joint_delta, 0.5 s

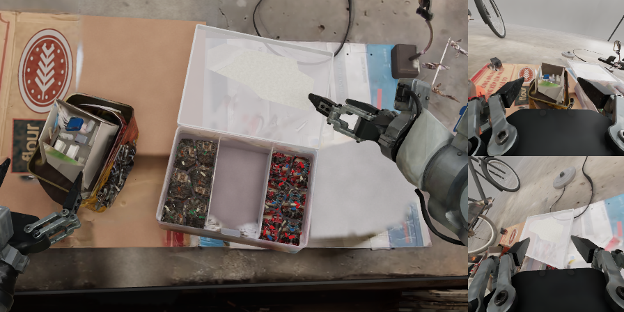R joints -44 53 2 75 71 -30 -7, 631 -202 132, 68 49 -54, 17 -83 -54, 83. L joints 81 -85 -36 -97 -9 4 18, 515 199 153, 94 -23 -24, -20 -97 14, 101. Camera 292 2 849, 33 -8 -94, -1 -100 8

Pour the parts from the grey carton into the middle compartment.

R457452519583508494524499 L463528527551478484498500
